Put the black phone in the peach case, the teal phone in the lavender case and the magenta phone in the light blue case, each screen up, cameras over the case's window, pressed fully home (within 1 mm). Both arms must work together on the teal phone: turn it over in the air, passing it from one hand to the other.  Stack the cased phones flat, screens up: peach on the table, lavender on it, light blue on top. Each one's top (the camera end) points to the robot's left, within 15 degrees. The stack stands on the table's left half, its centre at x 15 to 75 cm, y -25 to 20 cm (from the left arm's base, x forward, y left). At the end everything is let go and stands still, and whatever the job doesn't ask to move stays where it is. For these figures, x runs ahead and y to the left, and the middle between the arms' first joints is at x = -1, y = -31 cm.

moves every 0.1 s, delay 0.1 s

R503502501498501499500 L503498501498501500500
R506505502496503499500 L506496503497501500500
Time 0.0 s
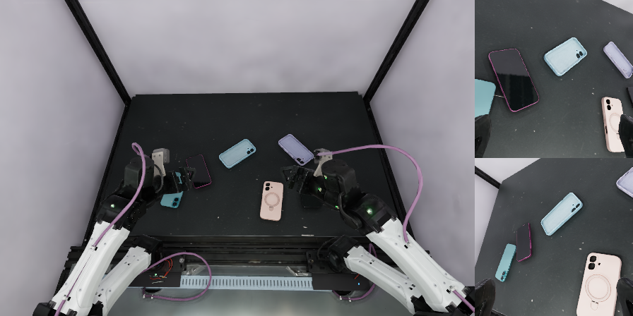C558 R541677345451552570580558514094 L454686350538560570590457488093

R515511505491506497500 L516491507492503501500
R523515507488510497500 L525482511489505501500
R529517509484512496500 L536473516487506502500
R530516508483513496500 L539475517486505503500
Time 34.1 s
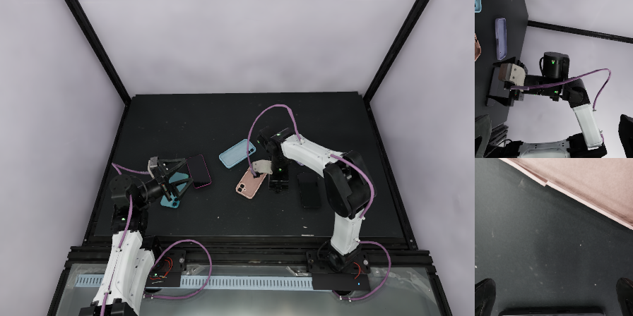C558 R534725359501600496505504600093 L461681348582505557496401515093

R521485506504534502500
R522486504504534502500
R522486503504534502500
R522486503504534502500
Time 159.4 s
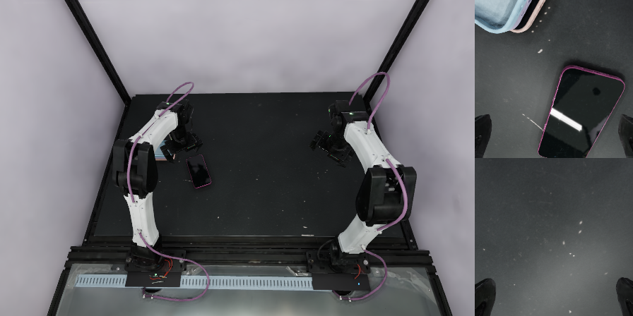C558 R579708379500598518582510443093 L444721385494600496583508555093

L521489493502514496500
L520489495503512497500
L518488497503511497500
L515489497503508497500
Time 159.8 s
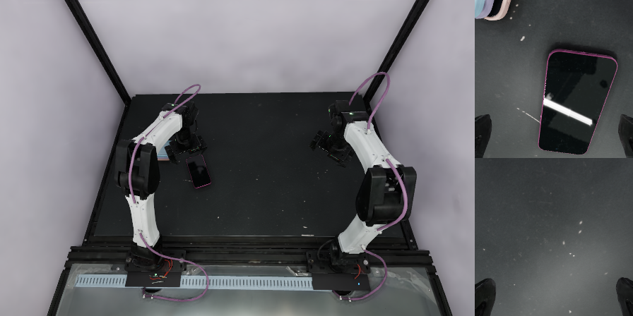C558 R579708379500598518582510443093 L449721383494600495589507545093

L514489497503508497500
L514489497502508497500
L516489497502508497500
L514488498503507497500
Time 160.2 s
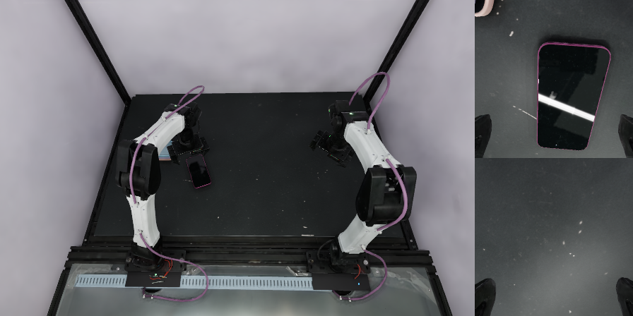C558 R579708379500598518582510443093 L450721383495600495591507540093

L511488498503505497500
L508488499503503498500
L507488499503502498500
L507488500503502498500
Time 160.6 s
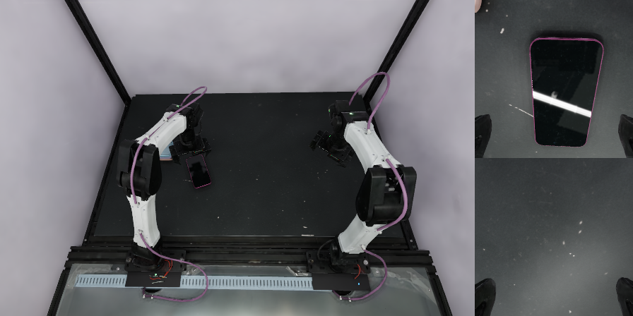C558 R579708379500598518582510443093 L452721382495600495593506536093

L507488500503502498500
L507489500503502498500
L505492500
L503496500
hold
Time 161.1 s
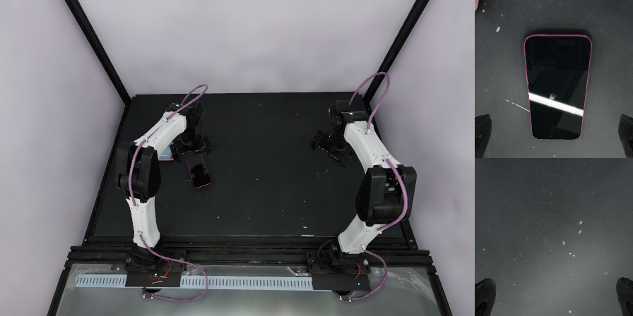C558 R579708379500598518582510443093 L454719382497600498594504534093

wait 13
L499505500
L500509500
L500522500
L499531499498500500500
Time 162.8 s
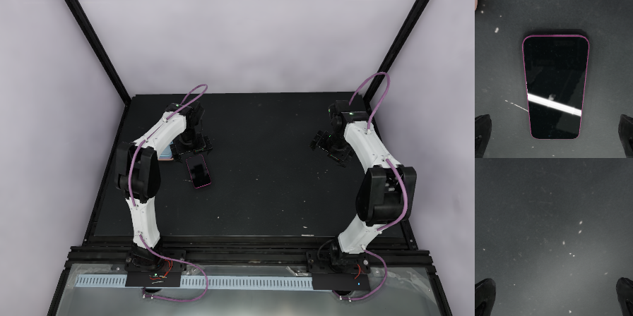C558 R579708379500598518582510443093 L454719383498600499594503534093

L499530499
L500529502
L501527503
L500526501
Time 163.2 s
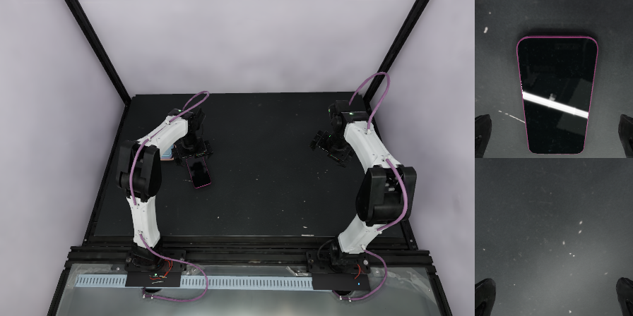C558 R579708379500598518582510443093 L454725382497600497594504534093

L500524500
L500522500
L500518500
L500518499
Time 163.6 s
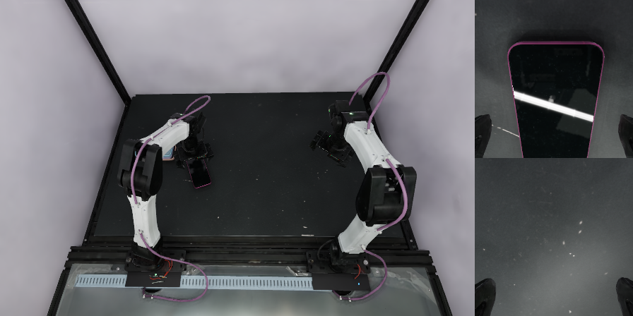C558 R579708379500598518582510443093 L454730382497600498594503534093

L499518498
L499519498
L499517498
L499514498
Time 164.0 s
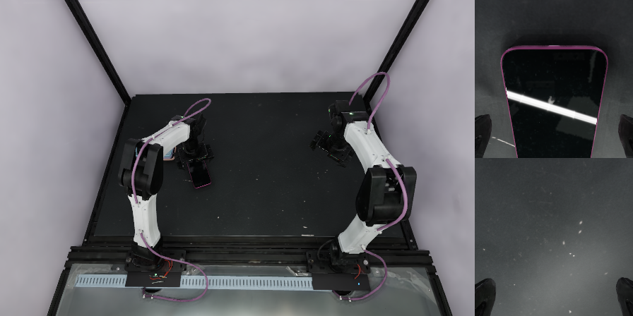C558 R579708379500598518582510443093 L454733383498600498594503534093

L499511498
L499509497
L499509496
L498509496
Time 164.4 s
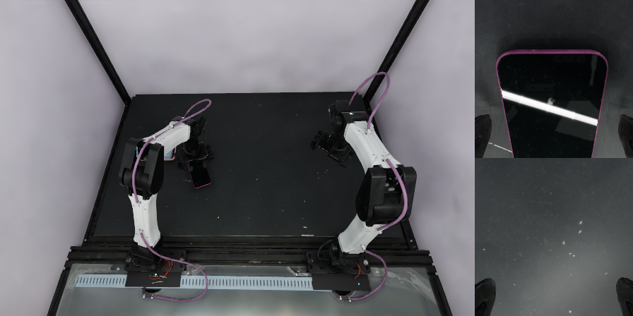C558 R579708379500598518582510443093 L454734383498600499594503534093

L498508496
L499506498
L499502500
hold
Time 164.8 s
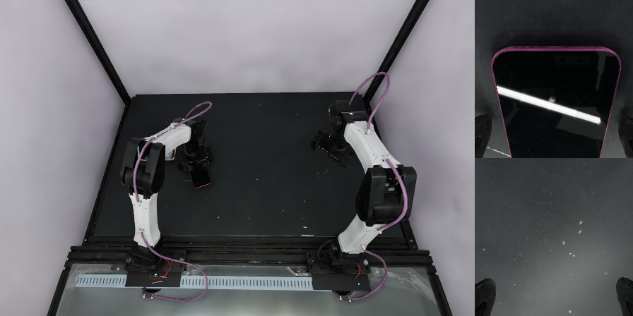C558 R579708379500598518582510443093 L454736382497600497594504534093

hold
hold
L499499500500499500460
L500499500500500500460
L500499500500500500460
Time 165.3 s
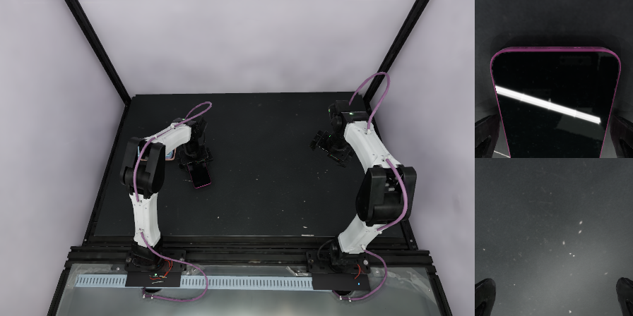C558 R579708379500598518582510443093 L454736382498600497594503534076

L500499500500500501460
L500499500500499501460
L500499500500500501460
L499494500
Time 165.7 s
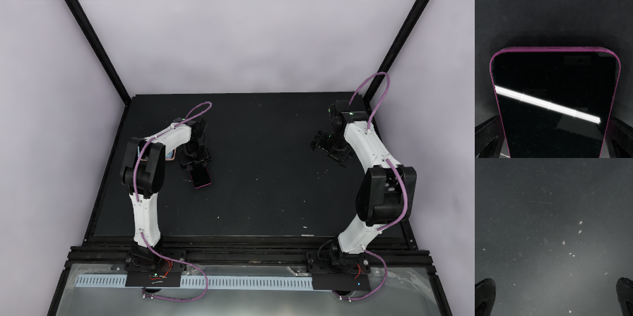C558 R579708379500598518582510443093 L454736382498600497594503534071

L499488500
L500473500
L500457500
L496443504501505500490
L492433507503510499490
L485443507503518499490
